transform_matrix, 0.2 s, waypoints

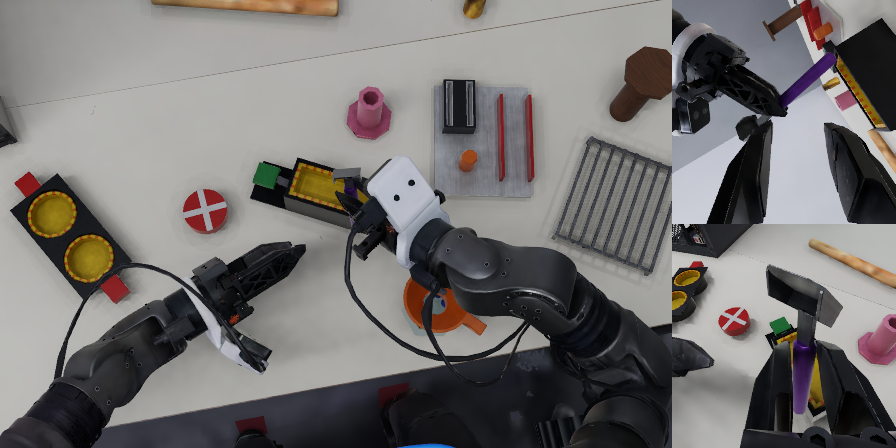R 334 -31 137, 72 54 -44, 57 -82 -7, 13. L 289 45 120, 39 -92 -10, 43 28 -86, 34. Camera 77 36 958, 26 -5 -96, -20 -98 0
right matrix: 0.399 0.573 0.716 0.334 0.204 -0.817 0.539 -0.031 0.894 -0.069 -0.443 0.137; gripper: 0.013
left matrix: -0.817 0.427 0.386 0.289 -0.289 0.276 -0.917 0.045 -0.498 -0.861 -0.102 0.120; gripper: 0.034

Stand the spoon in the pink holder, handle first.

right matrix: 0.240 0.449 0.861 0.339 0.115 -0.894 0.434 -0.039 0.964 -0.005 -0.266 0.150; gripper: 0.000
left matrix: -0.817 0.429 0.387 0.289 -0.288 0.278 -0.916 0.044 -0.500 -0.860 -0.103 0.120
